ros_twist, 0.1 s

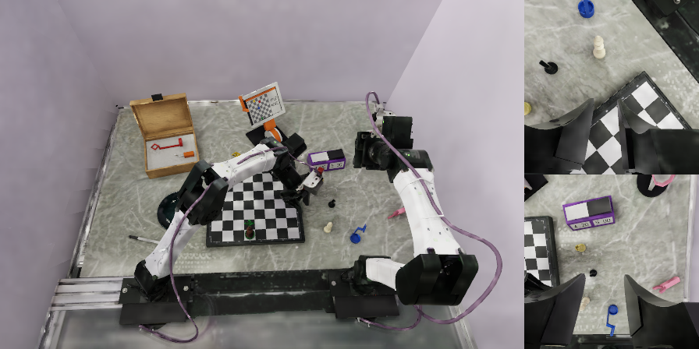R 312 -318 225, 69 -3 -72, -5 -100 -1, 52. L 232 -148 87, -54 -62 -56, -78 62 7, 30. Camera -173 22 953, 52 -4 -86, -4 -100 2

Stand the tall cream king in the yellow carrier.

right_twist: {linear: {x: 0.000, y: 0.000, z: 0.000}, angular: {x: 0.00, y: 0.00, z: 0.00}}
right_gripper: {position: 0.052}
left_twist: {linear: {x: -0.024, y: -0.057, z: -0.016}, angular: {x: -0.14, y: 0.04, z: -0.10}}
left_gripper: {position: 0.030}
